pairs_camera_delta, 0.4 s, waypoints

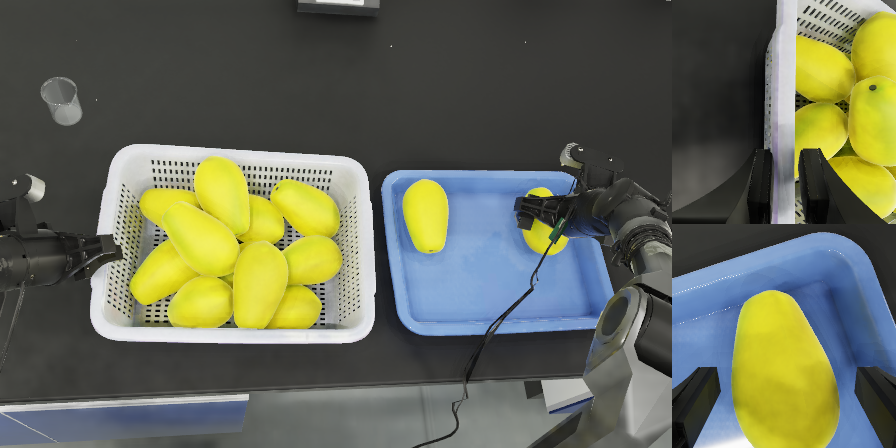R 323 -5 961, -8 2 100, 97 22 7, 78. L -286 38 776, 39 -2 92, 90 -20 -38, 15. Camera 859, 16 -42 -89

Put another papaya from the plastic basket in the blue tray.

R: position x=-55 y=-26 z=-78 rotation rx=+0.8 ry=-2.9 rz=-2.9 grip=-1 | L: position x=-1 y=+4 z=+3 rotation rx=-0.5 ry=-0.3 rz=+0.3 grip=-15
